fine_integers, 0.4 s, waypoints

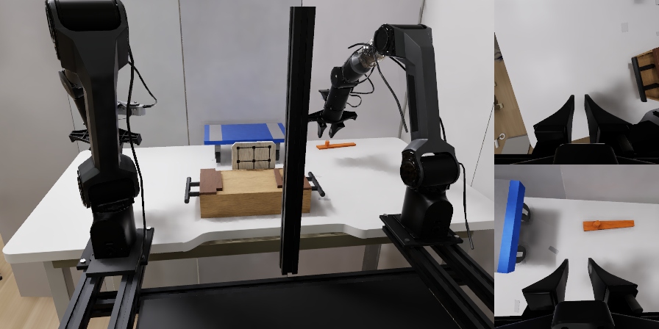R 476 -252 89, 43 4 -90, 9 -100 0, 33. L 227 351 130, 33 -9 -94, -26 -97 0, 17. Camera -617 126 475, 91 -10 -40, -11 -99 0
47585,-25246,8918,-30425,-1405,-6825,3283,22655,35090,12992,30223,-3933,5306,1688

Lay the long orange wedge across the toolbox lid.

55705,-30187,6154,-29856,-2256,-7992,3394,22654,35094,12991,30241,-3926,5307,1714
